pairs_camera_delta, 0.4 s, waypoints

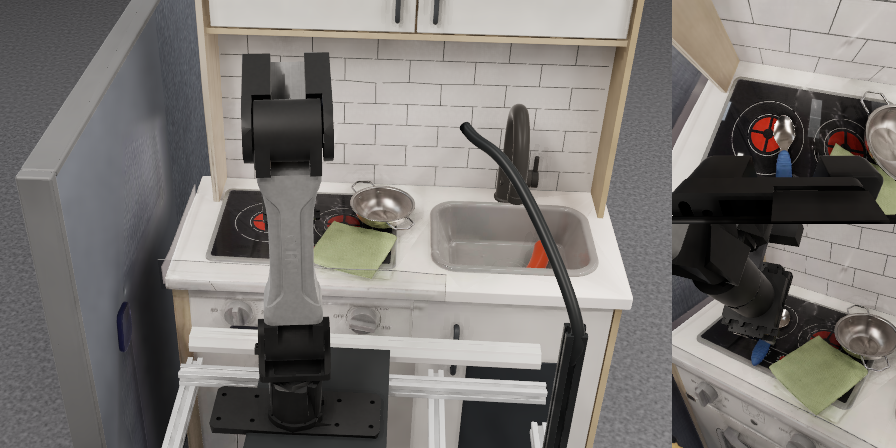R -72 17 1445, -8 27 96, 99 -6 10, 19. Camera 914, 0 -83 -56

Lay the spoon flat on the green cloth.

position x=+0 y=-12 z=-8 rotation rx=+0.0 ry=-0.7 rz=-0.2 grip=-12
